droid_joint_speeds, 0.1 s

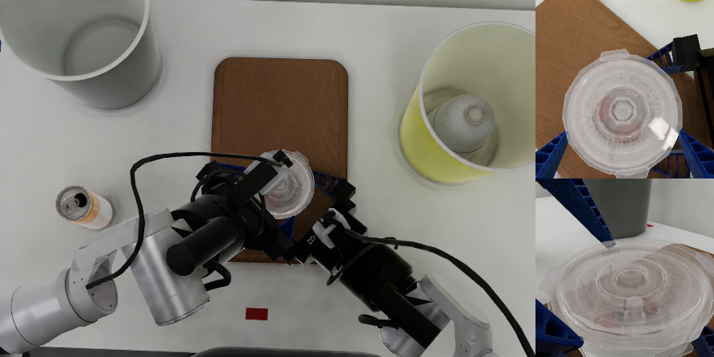R joints -3 -33 43 -87 9 -20 -64, 335 -27 48, 65 74 -17, 76 -66 0, 90. L joints -25 33 -47 -125 20 73 68, 322 -6 97, 43 -45 -79, -71 -70 1, 98. Camera 184 -10 1034, 17 0 -99, 3 -100 0

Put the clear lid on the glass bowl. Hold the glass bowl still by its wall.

[0.00, 0.00, 0.00, 0.00, 0.00, 0.00, 0.00, 0.20, 0.00, -0.01, -0.01, 0.01, -0.01, 0.00, -0.01, 0.11]
